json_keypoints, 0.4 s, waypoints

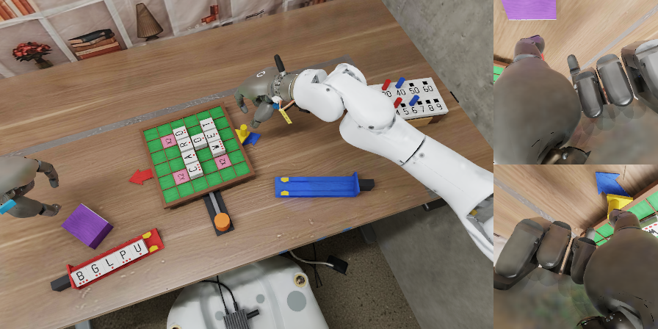R 603 -159 100, 0 0 -100, -100 -5 0, 29, tips -63 -144 230, -59 -182 231, -30 -138 133, -6 -138 135, 8 -150 123. L 530 291 150, 0 0 -100, 100 -1 0, 40, tips -67 141 221, -67 191 222, -35 150 122, -17 156 123, 5 158 114. Camera 173 11 783, 41 -15 -90, -35 -94 0
{"right": {"points": [603.1, -159.3, 220.0, 628.0, -157.5, 100.1, 578.9, -160.0, 100.0], "thumb": [-62.6, -143.8, 230.4], "index": [-59.4, -182.2, 230.9], "middle": [-29.9, -138.2, 133.4], "ring": [-6.2, -138.3, 134.7], "little": [7.8, -149.8, 123.4]}, "left": {"points": [530.0, 290.8, 270.3, 559.5, 290.5, 150.2, 500.0, 291.4, 150.3], "thumb": [-67.4, 140.5, 221.3], "index": [-67.4, 191.3, 222.4], "middle": [-35.1, 150.2, 122.3], "ring": [-16.6, 155.7, 122.7], "little": [4.9, 158.2, 113.9]}}

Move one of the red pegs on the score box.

{"right": {"points": [596.8, -324.0, 232.8, 620.7, -325.4, 112.8, 572.7, -323.1, 112.8], "index": [-59.2, -181.9, 230.8]}, "left": {"points": [530.2, 291.2, 270.5, 560.9, 290.7, 150.5, 499.0, 291.6, 150.6], "thumb": [-67.1, 141.1, 221.2], "index": [-67.1, 190.6, 222.3], "little": [4.8, 158.3, 113.9]}}
